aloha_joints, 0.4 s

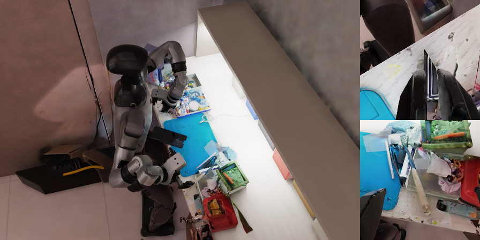R joints 14 -38 -65 -49 10 77 84, 172 -273 153, 74 32 -59, 39 -92 0, 81. L joints -97 60 -116 -27 7 -36 -66, 106 141 21, -35 22 -91, 33 94 10, 10. Camera 101 -850 1196, 5 62 -78, 100 -8 0
[-1.693, 1.044, -2.031, -0.474, 0.114, -0.630, -1.149, 0.13, 0.238, -0.669, -1.140, -0.857, 0.174, 1.346, 1.469, 1.00]

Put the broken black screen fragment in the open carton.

[-2.030, 1.337, -2.036, -0.562, -0.273, -0.791, -1.395, 0.00, 0.238, -0.669, -1.140, -0.857, 0.174, 1.346, 1.469, 1.00]
